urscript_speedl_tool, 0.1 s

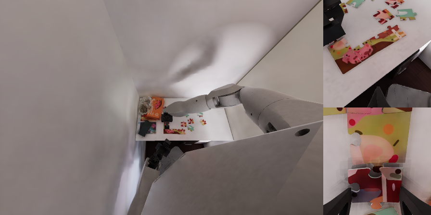R 47 963 324, 2 100 0, -100 2 2, 52. L 44 847 104, 47 63 62, 79 1 -61, 0. Base. Head -38 65. Camera 983, 0 90 44, 100 0 0

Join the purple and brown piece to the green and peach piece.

speedl(in_tool([-0.009, 0.007, 0.016, 0.02, -0.02, 0.05]), a=5) # right
rq_move(123) # right
speedl(in_tool([0.000, 0.000, 0.000, 0.00, 0.00, 0.00]), a=5) # left
rq_move(255) # left
set_base([0.000, 0.000, 0.00])
set_head([0.00, 0.00])
